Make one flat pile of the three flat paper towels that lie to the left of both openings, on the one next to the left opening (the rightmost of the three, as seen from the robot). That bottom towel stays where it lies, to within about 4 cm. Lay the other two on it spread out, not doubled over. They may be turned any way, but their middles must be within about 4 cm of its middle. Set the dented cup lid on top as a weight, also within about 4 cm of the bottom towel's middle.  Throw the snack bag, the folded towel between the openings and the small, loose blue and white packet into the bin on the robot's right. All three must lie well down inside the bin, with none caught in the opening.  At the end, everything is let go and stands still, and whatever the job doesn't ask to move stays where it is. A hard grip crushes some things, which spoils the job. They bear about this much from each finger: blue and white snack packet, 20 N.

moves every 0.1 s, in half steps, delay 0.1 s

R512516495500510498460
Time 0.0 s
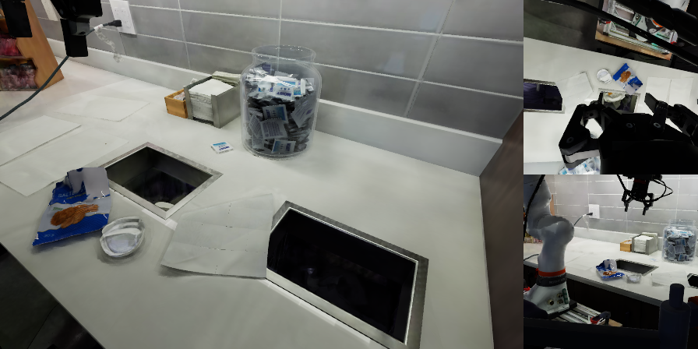C538 R432517329481598490408486538087e347444268

R523534490500520496460
R548568478499542492460
R569598469499560490468
R588626459499576486478
R596642454497584486488
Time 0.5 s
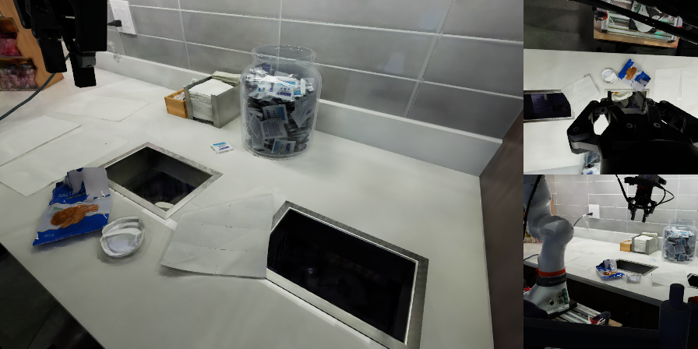C538 R439526326483598493417490555051e348444270

R600650454497590484500
R600650456499592484500
R602648458499594484500
R602648458499594484500
R596636460497590486500
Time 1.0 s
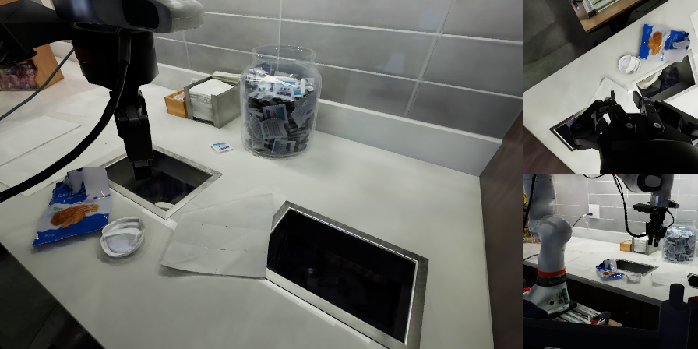C538 R459556316493600500463498593044e359445279

R589628461497588486500
R581614466497566488500
R575606470499548492500
R560586475498528494500
R554566478498518496500
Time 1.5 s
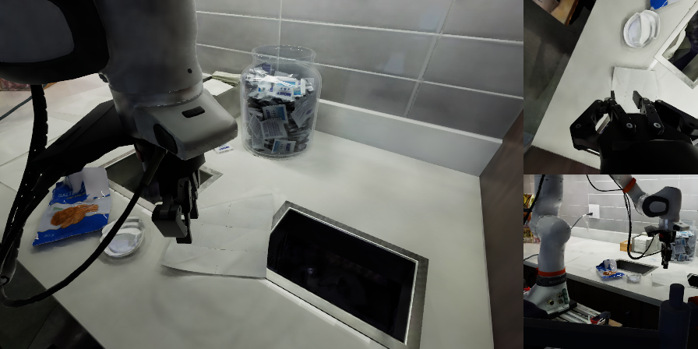C538 R470576310498600500499500600044e371449288

R543538485500510498500
R533516493500506498500
R524502498
R518496499
R514496499
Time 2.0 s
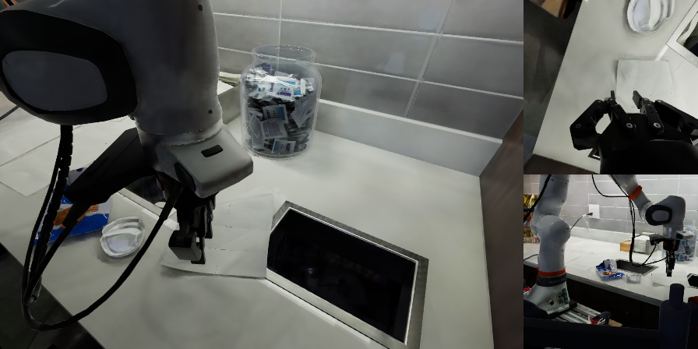C538 R475583308499600499505501600044e378452293

R512496499
R510498497
R508500499
R504502498
R502504500
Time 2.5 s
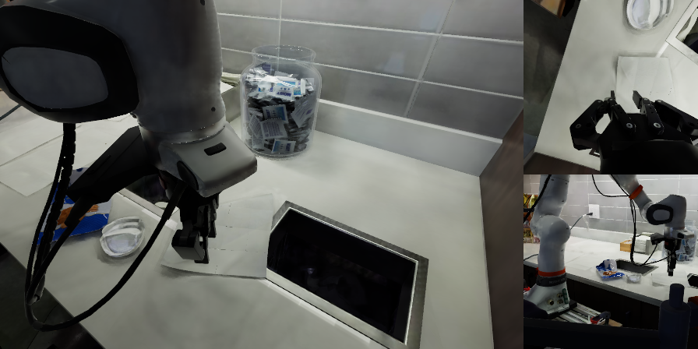C538 R476582308500600500506500600044e378452293

hold
hold
hold
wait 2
R504524502
R506550504
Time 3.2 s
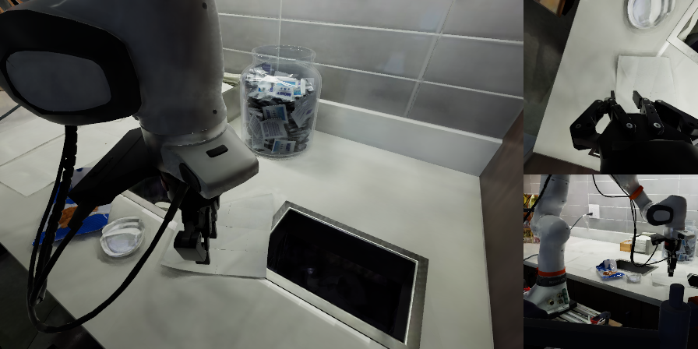C538 R477583308500600500506500600044e379453294

R506564504
R506572500
R506564500
R506554498
R506532500
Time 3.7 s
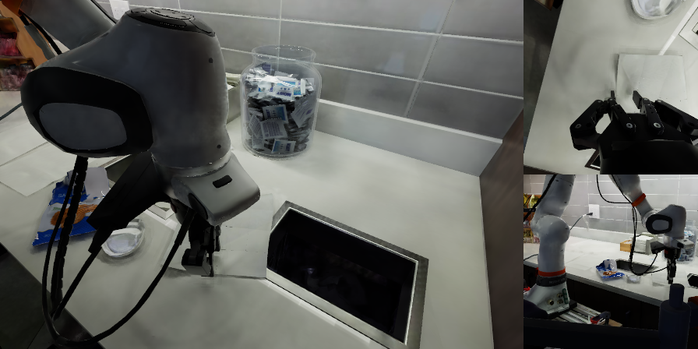C538 R477594309500600500506500600044e384456298

R504514500
R504504500500498500460
R502504500500500500460
R502504498500500500460
R498506494498500500468
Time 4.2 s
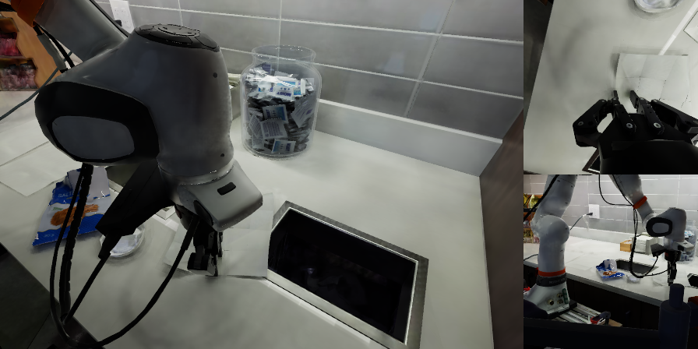C538 R478596309500600501505499600023e386458299

R496508496498500502477
R496508500498500502487
R494508502498500502491
R494508502498500500491
R494506502498500500491
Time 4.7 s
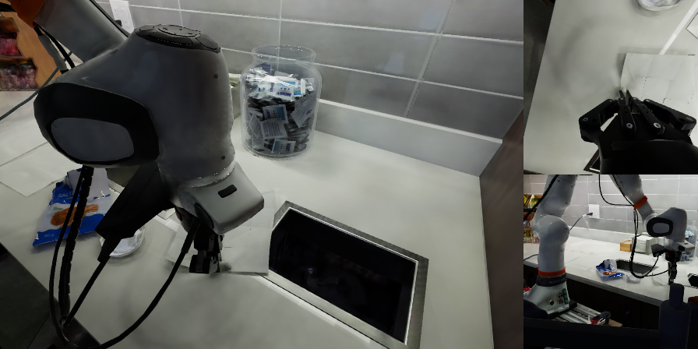C538 R478596308500600500505500600009e385458299

R494506502
R494506502
R494506502
R494506502
R494506502
R494506502
R494506502
R494506502
R494506502
R494506502
R494506502
R494506502
R494506502
R494506502
R494506502
R494506502
R494506502
R499478508498504500491
R503450514498508500491
R512398527498516500491
R519346540500522502491
R520302546502526502491
R519278544502530502491
R531280533502532502491
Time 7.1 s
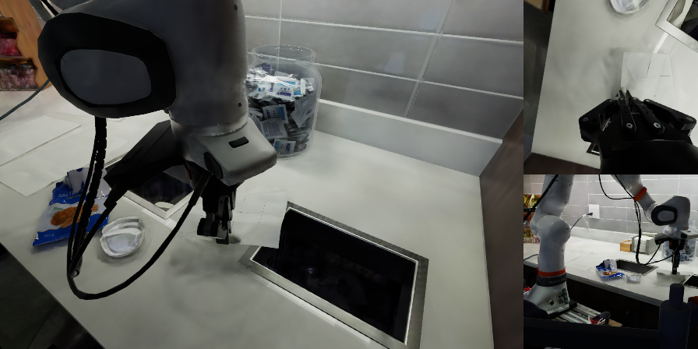C538 R483580315501600500514500599009e382455297

R544290522500536502491
R587336493498538502491
R625378472496538504491
R656428452496538504491
R681466444496536506491
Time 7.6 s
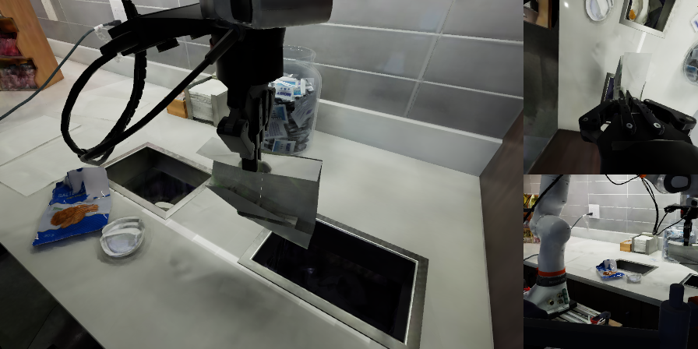C538 R499546316502600503535497594009e383457295

R677522446494532505491
R666562453494528505491
R614612475494520504491
R569642494496512504491
R533642509498508502491
